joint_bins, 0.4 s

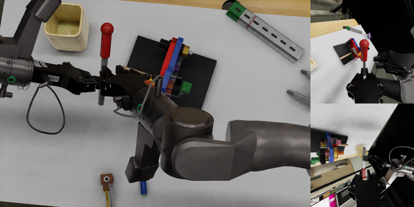R joints 67 29 -93 -119 -62 1 60, 371 93 255, 53 51 -68, -28 86 42, 20. L joints -28 63 47 -102 -80 49 -30, 361 121 202, 6 -83 -56, -54 -50 68, 8. Camera 149 -7 1087, 20 2 -98, 10 -99 0

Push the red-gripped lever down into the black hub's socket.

115 132 140 126 144 155 129 74 128 128 128 128 128 128 128 0
